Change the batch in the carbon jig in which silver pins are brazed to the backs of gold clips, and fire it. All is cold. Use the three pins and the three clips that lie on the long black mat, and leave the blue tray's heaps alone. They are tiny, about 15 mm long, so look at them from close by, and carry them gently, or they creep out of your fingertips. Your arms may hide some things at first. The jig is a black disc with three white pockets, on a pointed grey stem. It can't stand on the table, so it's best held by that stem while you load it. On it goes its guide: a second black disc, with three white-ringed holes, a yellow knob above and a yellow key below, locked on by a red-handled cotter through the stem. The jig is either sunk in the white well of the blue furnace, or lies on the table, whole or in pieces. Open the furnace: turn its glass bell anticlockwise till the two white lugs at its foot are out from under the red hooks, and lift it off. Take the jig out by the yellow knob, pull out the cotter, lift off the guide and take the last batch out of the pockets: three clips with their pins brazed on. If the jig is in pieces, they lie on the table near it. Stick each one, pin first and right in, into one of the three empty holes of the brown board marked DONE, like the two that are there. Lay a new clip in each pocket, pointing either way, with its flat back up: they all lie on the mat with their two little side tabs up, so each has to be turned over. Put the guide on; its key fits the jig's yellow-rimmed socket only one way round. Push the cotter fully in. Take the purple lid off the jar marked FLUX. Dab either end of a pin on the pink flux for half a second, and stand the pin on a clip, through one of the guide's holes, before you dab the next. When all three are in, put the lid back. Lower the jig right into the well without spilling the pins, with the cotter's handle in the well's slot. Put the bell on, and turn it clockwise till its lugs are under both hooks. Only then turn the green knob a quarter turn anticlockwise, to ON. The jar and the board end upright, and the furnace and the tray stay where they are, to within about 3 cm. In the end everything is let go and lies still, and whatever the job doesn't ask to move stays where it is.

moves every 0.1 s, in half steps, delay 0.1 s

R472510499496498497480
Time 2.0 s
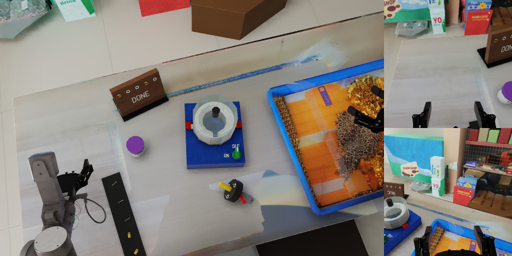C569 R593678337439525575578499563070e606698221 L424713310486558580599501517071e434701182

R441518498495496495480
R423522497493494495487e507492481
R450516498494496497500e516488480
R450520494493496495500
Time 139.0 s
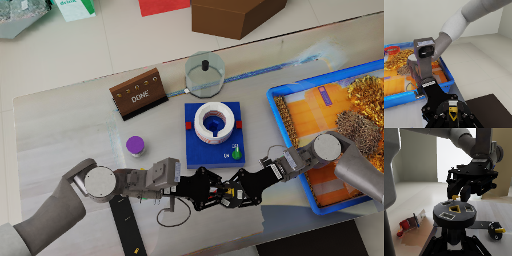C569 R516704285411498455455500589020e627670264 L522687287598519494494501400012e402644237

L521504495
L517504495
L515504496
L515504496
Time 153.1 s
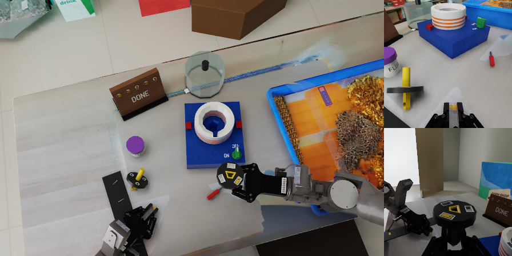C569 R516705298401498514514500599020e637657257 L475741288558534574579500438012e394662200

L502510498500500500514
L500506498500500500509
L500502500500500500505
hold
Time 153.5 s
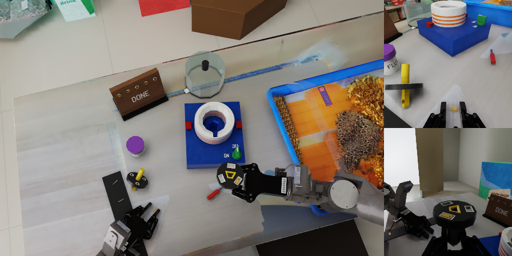C569 R516705298401498514514500599020e637657257 L475743288558534574579500438021e395663201

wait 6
L500496500488500510500
L500494498477500518500
L502492500472502522500
L502492502472502522500
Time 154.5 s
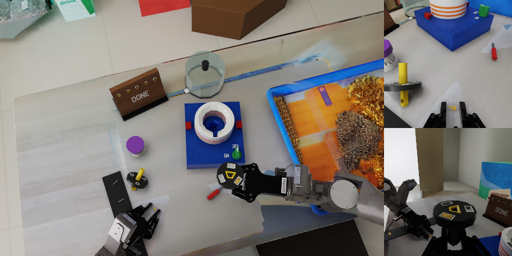C569 R516705298401498514514500599020e637657257 L475743287555547569579500438021e393660201

L501490504472500524500
L501490504474500524500
L503490505474502522500
L505490507474502522500
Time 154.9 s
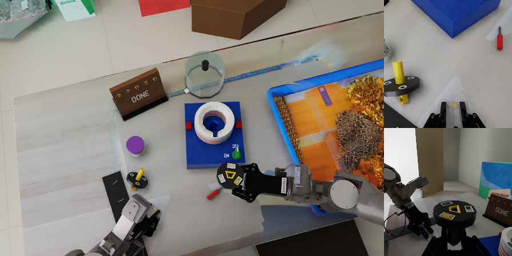C569 R516705298401498514514500599020e637657257 L474744287546567558579500438021e392656203

L505490509474502522500
L507490509474502522500
L507490509476502522500e521518558
L506490513476502522500e526520563
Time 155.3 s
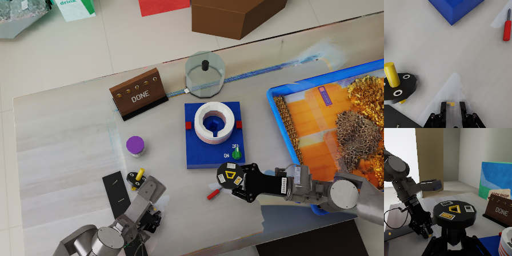C569 R516705298401498514514500599020e637657257 L474744286533585541578499438021e394656213

L506492511474500520500
L504492513476502522500
L502492512476502522500
L504492511474500522500e545470593
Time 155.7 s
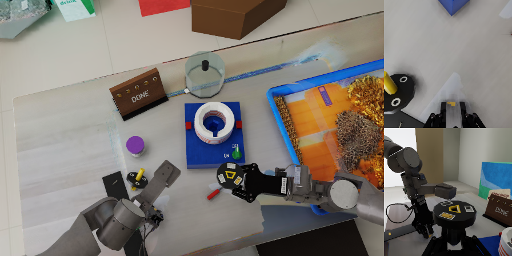C569 R516705298401498514514500599020e637657257 L474744286516597519578499437021e401659229

L502492512474500524500e552450600
L495494517475502526500
L495496515487502516500
L498496512e513480520
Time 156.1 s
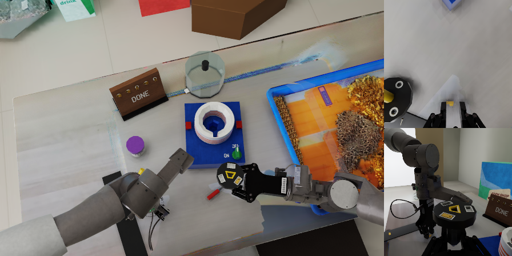C569 R516705298401498514514500599020e637657257 L475743287502600501578499437021e410653245

L498500502e501488504
hold
hold
hold
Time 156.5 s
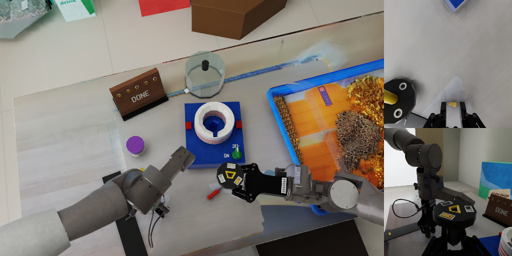C569 R516705298401498514514500599020e637657257 L475743287500600500578500437021e412651248

hold
L500504500
L500510500
L500512498
L502510498e508470515
L502510498e511460520
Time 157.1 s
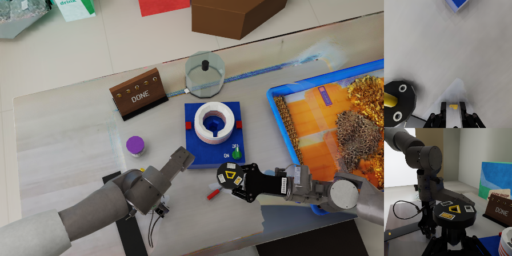C569 R516705298401498514514500599020e637657257 L475745287501600500578500437021e412651248

L493504505
L494502501
L498504500500498500494e508474512
L498506500500498500494e510468514
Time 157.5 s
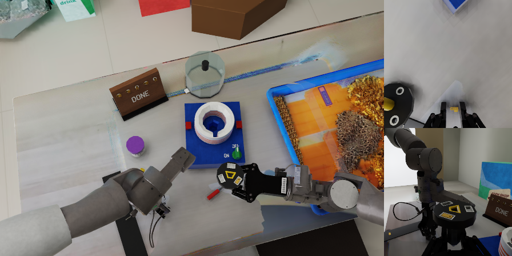C569 R516705298401498514514500599020e637657257 L475745288501600500578500437020e414646250

L494504501500500502490
L494504501500500502491
L496502499500500502493
L496502499500500502494
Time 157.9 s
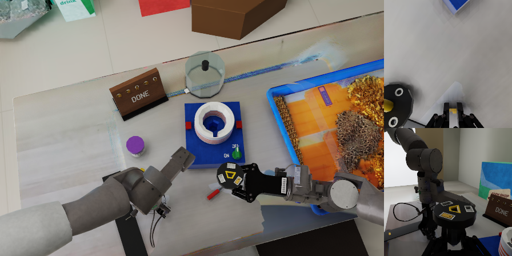C569 R516705298401498514514500599020e637657257 L475746288501600500578499438012e415643252

L496502499500500502495
L496502499500500500495
L496502499500500500504
L496502499
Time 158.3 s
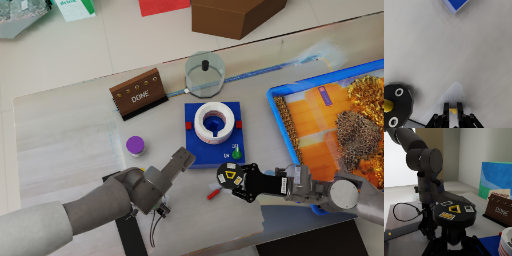C569 R516705298401498514514500599020e637657257 L475746288501600500578500437012e415642252

L498502498
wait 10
L498494498
L496486497
L500470500
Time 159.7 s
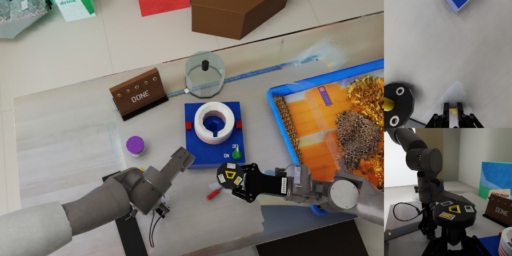C569 R516705298401498514514500599020e637657257 L475745287500600500578500438012e414642252

L502458502e503446505
L513446506512506490500e484444487
L519438509521512481500
L524440502522512475500
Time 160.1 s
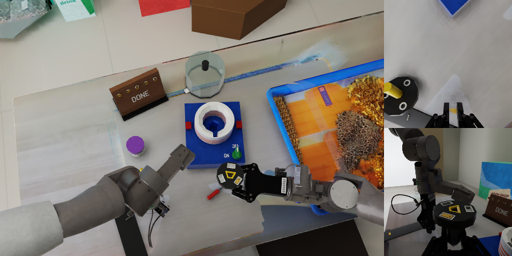C569 R516705298401498514514500599020e637657257 L476737288505600505576500435012e412635250

L530442503525512474500
L530446501525512474500
L531446499523512473500e461490445
L529448499523512473500e463492443
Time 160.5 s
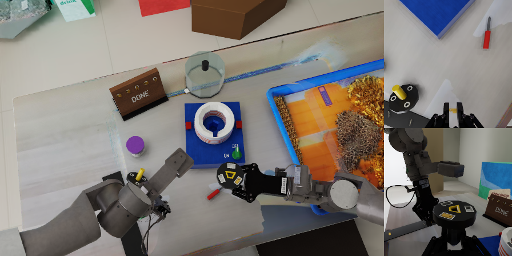C569 R516705298401498514514500599020e637657257 L482726289524595521570498429012e402634238

L526448500524512476500
L527450498522512475500
L529448499521512473500
L528448501521512473500
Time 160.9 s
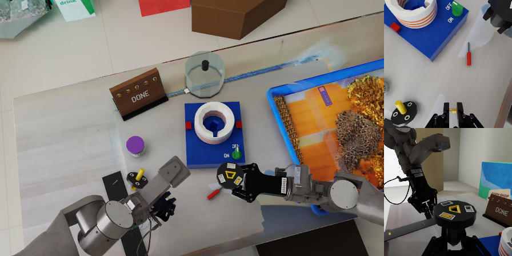C569 R516705298401498514514500599020e637657257 L488716290543584533563499422012e396633226

L526448500521512473500
L526448500521512471500
L526448500519510471500e486520451
L529448499517510470500
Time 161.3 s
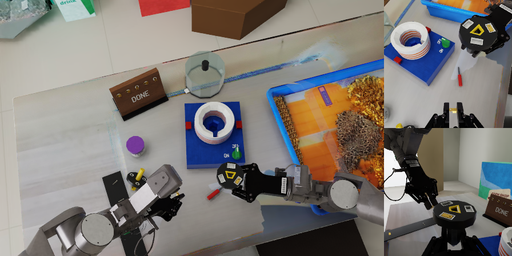C569 R516705298401498514514500599020e637657257 L494705291562567541556500417012e392635216

L530446501517510470500
L530448501517510470500
L528448503517510470500
L530452505517512470500
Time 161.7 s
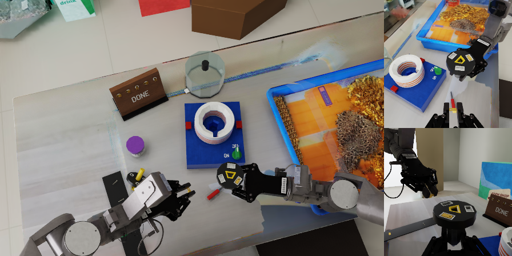C569 R516705298401498514514500599020e637657257 L500695290576549543550499413012e391638211

L531454507517512470500
L527478507512510478500
L523496506506508487500
L519504507503506492500
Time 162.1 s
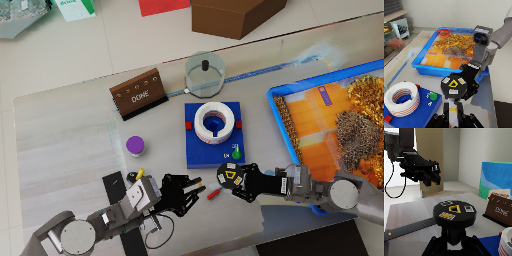C569 R516705298401498514514500599020e637657257 L506687292587527541542500409012e391641213

L517502505503506492500
L515500505505506493500e506520513
L515502505505504495500
L515500505503504494500
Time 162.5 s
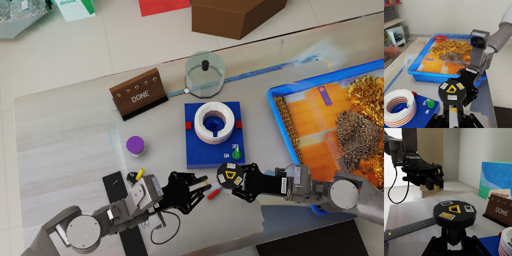C569 R516705298401498514514500599020e637657257 L509687293590521538539501408012e392644216

L511498504503504494500
L506498503
hold
hold
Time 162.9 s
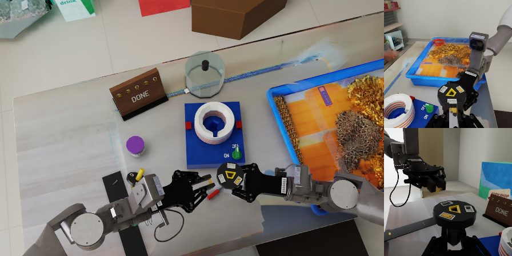C569 R516705298401498514514500599020e637657257 L511687293591518537537501407012e393646219

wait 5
L511502506
L521504510
L523504508
L519506507
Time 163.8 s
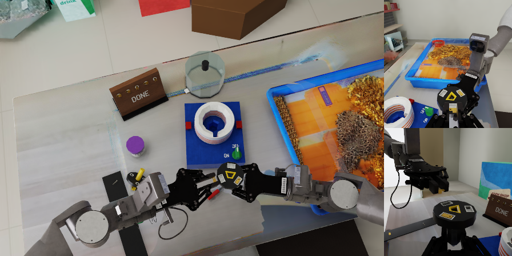C569 R516705298401498514514500599020e637657257 L514687294591518536537501407012e394647221

L515504507
L513504506
L513504506
L509504506
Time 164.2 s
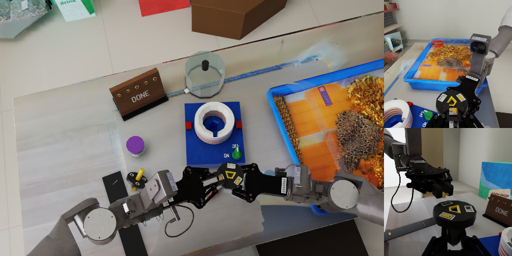C569 R516705298401498514514500599020e637657257 L517688295591518536537501407012e395648224

L504506503
L500508502
L498508500
L498504500
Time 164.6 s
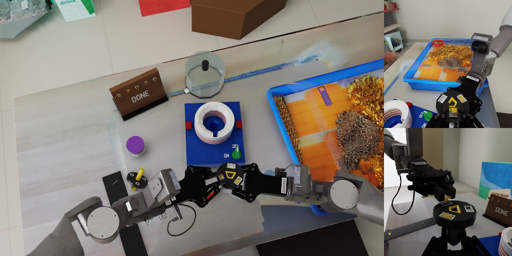C569 R516705298401498514514500599020e637657257 L518689296591518536537501407012e396648225

hold
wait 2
L500506500
L500508500
L500506500
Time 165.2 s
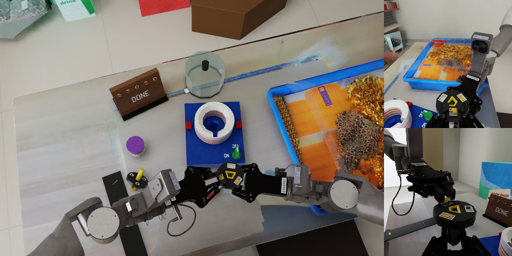C569 R516705298401498514514500599020e637657257 L518690296591518536537501407012e396648225

hold
hold
hold
L500502500500502500514
L500502500500502500505
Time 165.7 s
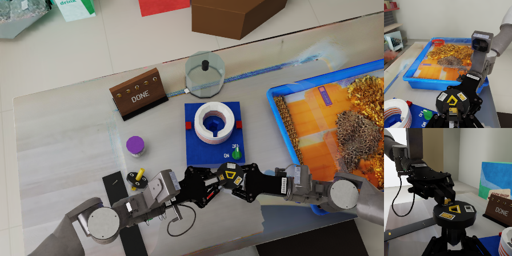C569 R516705298401498514514500599020e637657257 L518690296591518536537501407012e396649226

hold
hold
hold
hold
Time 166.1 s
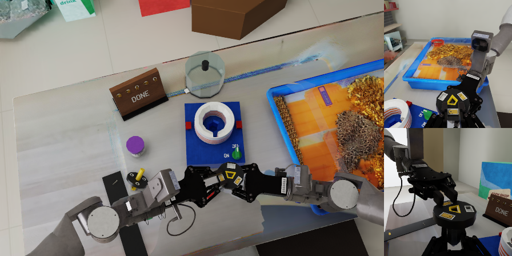C569 R516705298401498514514500599020e637657257 L518690296592518536536501407017e396649226

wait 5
L500490500
L500482500
L474482487499504504500
L445486475501508508500
L458490487501504506500
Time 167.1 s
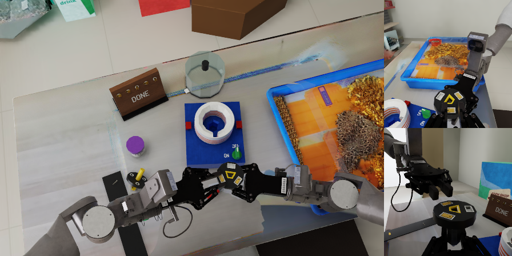C569 R516705298401498514514500599020e637657257 L515688294592520533533501406017e395646223

L468508484502512514504
L468522472500524524500
R499502506500510500490 L459530479501524529500
R498504512500518500490 L463530480504524527500
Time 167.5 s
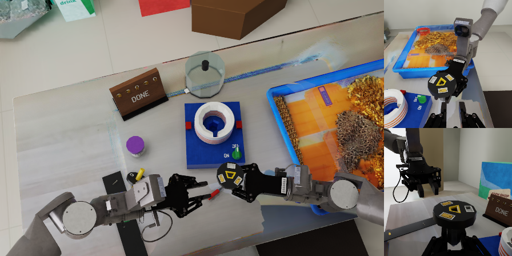C569 R516705298401498514514500599020e637657257 L509690289593530523523503403020e393642218

R496504510498518500490 L465532478502526527500
R496506510498518500490 L467532480502526527500
R496504510498518502490 L469532481502526527500e506494515
R496504510498518502490 L469532479502526527500e505494517
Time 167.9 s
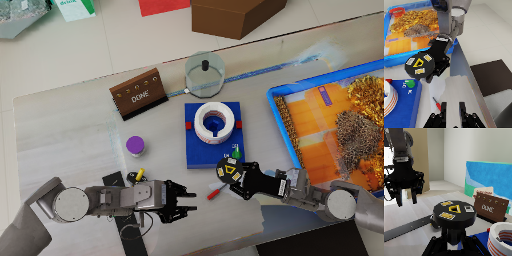C569 R516705302404498530530499596020e637658256 L501699283587549503500507400020e393638220

R496506510500520500490 L471530479504526527500
R496506511500520500490 L469532477506528527500
R494504509498518502490 L469532477506528525500
R494504511498518502490 L469534477506528525500
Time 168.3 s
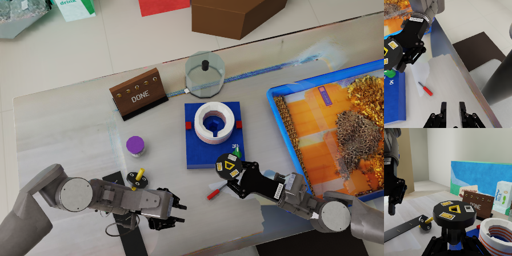C569 R516706305409498542542499591020e637660255 L495705278576564490481507402020e394636224

R496504511498520502490 L469534477508528526500
R496504511500520502490 L470534475510528526500
R494502511500520502490 L468534472510528524500
R496502511500520500490 L470534471510528524500
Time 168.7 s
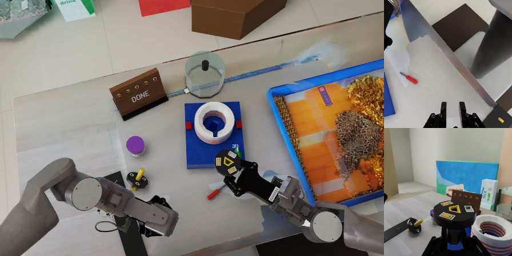C569 R516707307416498554554500584020e635664253 L488713273560578480461507408020e396633228

R496502511500518500490 L470534471512528522500
R496502513498518502490 L471534469514528523500
R495502515500520502490e484540475 L469534466515528521500
R496500513500520502490e482542473 L471534467515530519500
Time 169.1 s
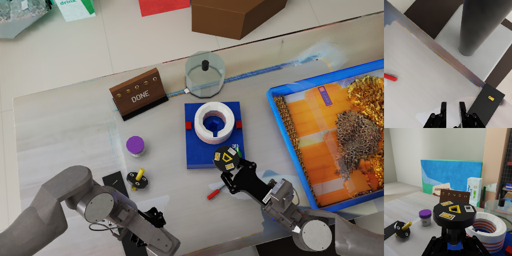C569 R516708310424499565565500576020e633670251 L481720267541589478442506419020e397630230

R498504514498522502490 L471536469517530519500
R496502513500520502490 L471536469517528519500
R496500513500520502490 L471534467517528519500
R498504514500520500490 L471534465517528519500
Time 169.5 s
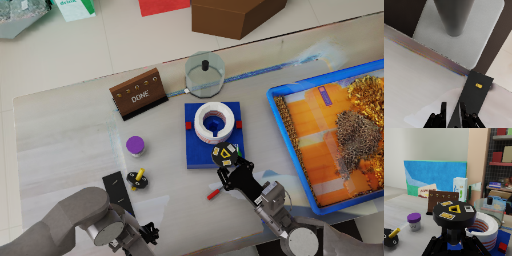C569 R516709314436498577577500564020e629678246 L473729261520597484424505435020e398629230

R497502508500512502490 L475532465515526517500
L481528468514524515500
L486522475510518510500
L494518475507514505500
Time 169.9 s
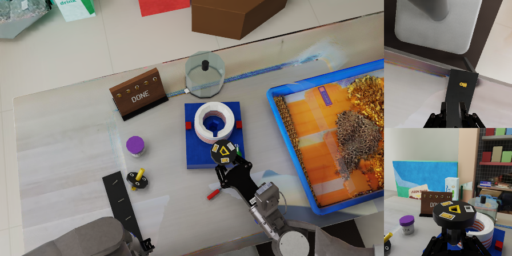C569 R515709315442498581581500558020e626682244 L468735256506600493413502450020e398629230

L496514477507510505500
L498512477505508505500
L499510482504508503500e492522488
L500508486504506501500e490526486
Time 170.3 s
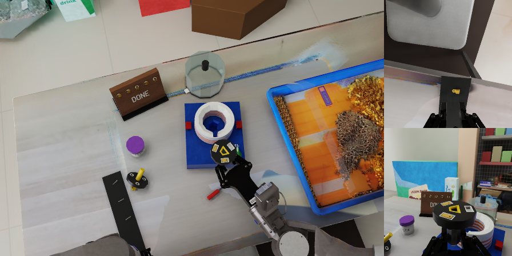C569 R515709315442498581581500558020e626682244 L466738252502600498410501456020e398629230

L504506487502504500500
L502504488504504503500
L500506490504506503500
L500506488502506500500e494516489
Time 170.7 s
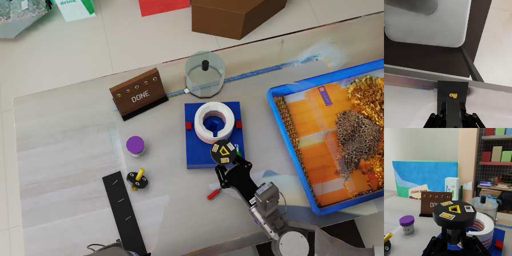C569 R515709315442498581581500558020e626682244 L466740250500600501408500460020e397632229

L501504492e494518487
L503502494
hold
hold
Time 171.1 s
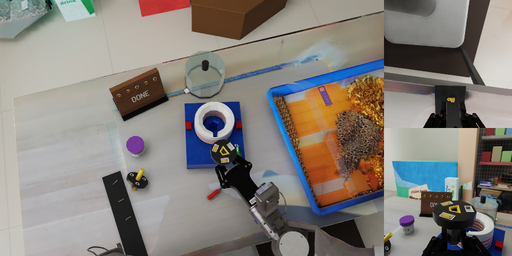C569 R515709315442498581581500558020e626682244 L465741249499600501408500462020e396634228

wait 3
L502506498
L504512499502498500500
L502516498
L503518496
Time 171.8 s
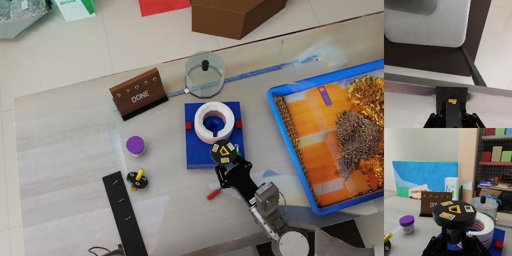C569 R515709315442498581581500558020e626682244 L466742249500600502408501461020e396635228

L500516498
L500510498e498518498
L500508500e497516493
L500504500
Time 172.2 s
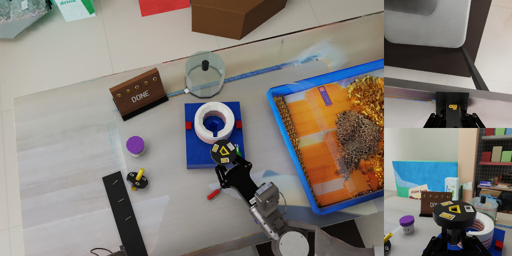C569 R515709315442498581581500558020e626682244 L467744248500600502408501461020e396638229

hold
L498504502500500500494
L500506502500500500494
L500504502500498500490
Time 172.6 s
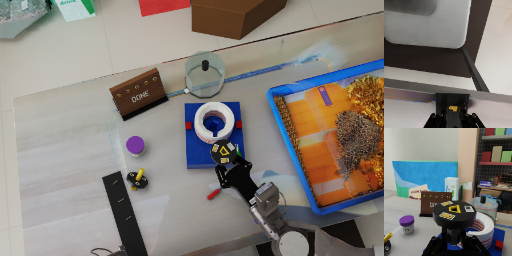C569 R515709315442498581581500558020e626682244 L467745248500600502408501461019e396639228

L500502502500498500491
L500502500500500500493
L498502500500500502494
L498502502500500500495
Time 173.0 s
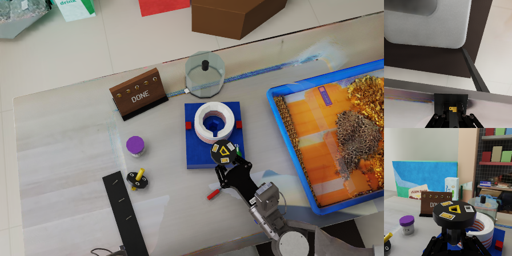C569 R515709315442498581581500558020e626682244 L467745248500600502408500461012e396639228

L500502502500500500495
L500502502500500500504
L498502500
L498502500
